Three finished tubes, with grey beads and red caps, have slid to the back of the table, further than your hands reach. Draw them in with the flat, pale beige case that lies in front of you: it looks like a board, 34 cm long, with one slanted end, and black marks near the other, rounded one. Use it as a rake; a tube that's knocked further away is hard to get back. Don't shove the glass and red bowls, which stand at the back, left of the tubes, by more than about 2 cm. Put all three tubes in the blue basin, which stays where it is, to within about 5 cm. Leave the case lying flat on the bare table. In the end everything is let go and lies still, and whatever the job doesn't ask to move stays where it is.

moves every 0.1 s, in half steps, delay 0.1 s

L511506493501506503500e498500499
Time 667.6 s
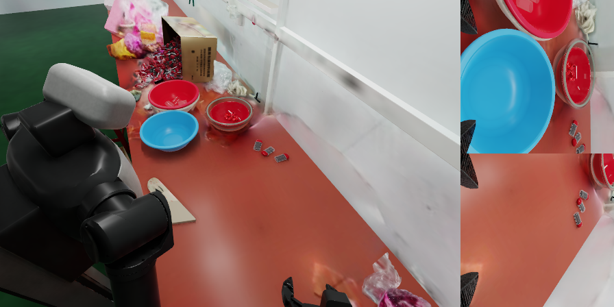C548 R555682296515558580598500482093e463665253 L369684493578557527532500405092e325665392

L538524475504520508500e496498499
L577548444503538516500e492496497
L604574409503556520500e489494496
L620592371503572520500e486492493
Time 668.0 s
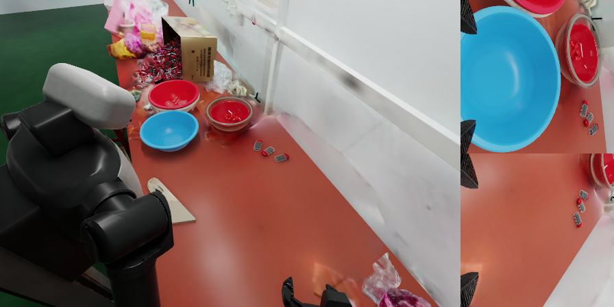C548 R555682296515558580598500482093e463665253 L379691486578562514514505401092e324664392

L617606331500578519500e482492490
L602608301497582514500e481492487
L578602284493582508500e481492487
L549590282490576505500e483492488
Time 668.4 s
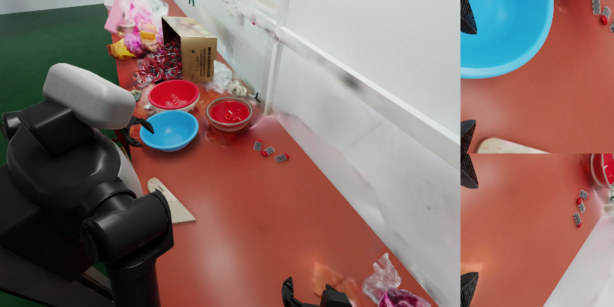C548 R555682296515558580598500482093e463665253 L401710452567570474459506409092e321663390

L526568301489564502500e483492488
L510546340490548499500e487492489
L500526398492530497500e492496493
L498510457496512501500e497498497
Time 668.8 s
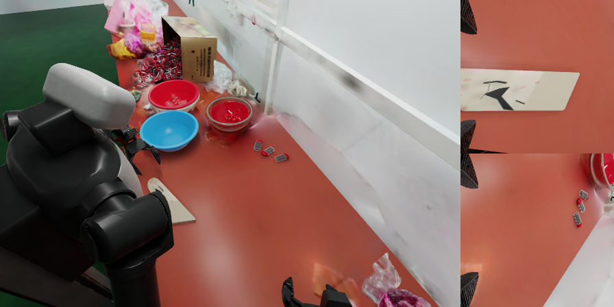C548 R555682296515558580598500482093e463665253 L406722417551567446426501432092e319661388

L498502489
L499500497
hold
hold
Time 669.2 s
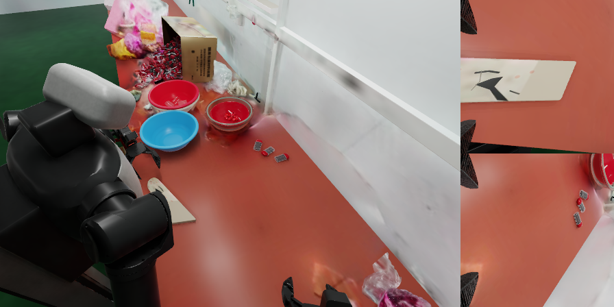C548 R555682296515558580598500482093e463665253 L406723413549567444424500434092e318661388

L496524499500500500495
L495544496500500500495
L495558496500500500494
L499560497e511502517
L501550498e509500518
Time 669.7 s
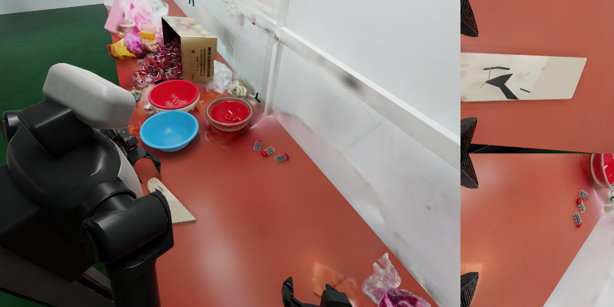C548 R555682296515558580598500482093e463665253 L405731413549567444424501435087e320662388

L498538499
L500530500
L502526501
L504518501
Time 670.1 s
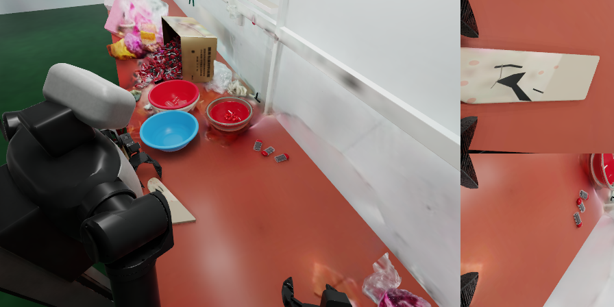C548 R555682296515558580598500482093e463665253 L405739413548567444424500435086e322663390

L504512501
L504506501500500500465
L502502501500500500465
L502500501500500500471
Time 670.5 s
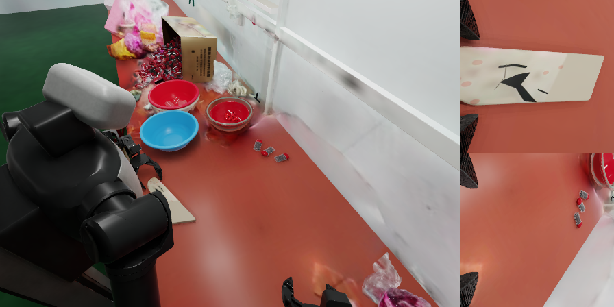C548 R555682296515558580598500482093e463665253 L405741413548567444424500435074e323664391

L502500501500498500486
L502500501500498500485
L502500501500500500485
L518494496500490500490
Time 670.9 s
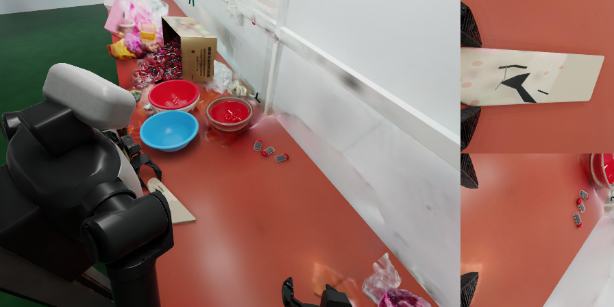C548 R555682296515558580598500482093e463665253 L405741413548567444424500435067e323664390

L537488492500482500490
L555486483499472497490
L568486482501466498490
L572490477501464498490
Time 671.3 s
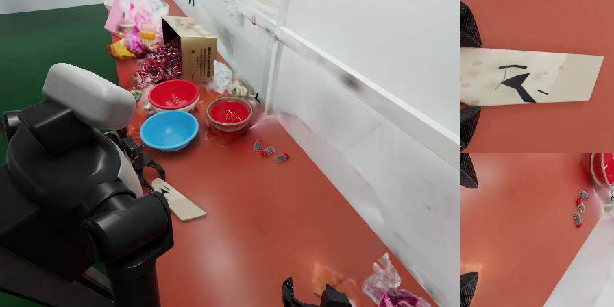C548 R555682296515558580598500482093e463665253 L413740411556568452436499424067e323665383

L574490477499464496490
L573492479499464497490
L574494477499464497490
L575492473499464497490
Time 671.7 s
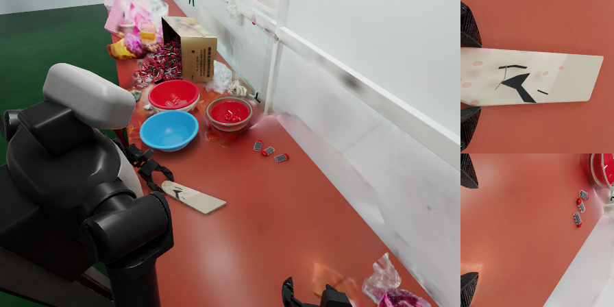C548 R555682296515558580598500482093e463665253 L427740409567568470459500409067e326669370

L573494473499464497490
L577492474499464497490e527508452
L575492473499466497490e526506463
L574490471499468497490
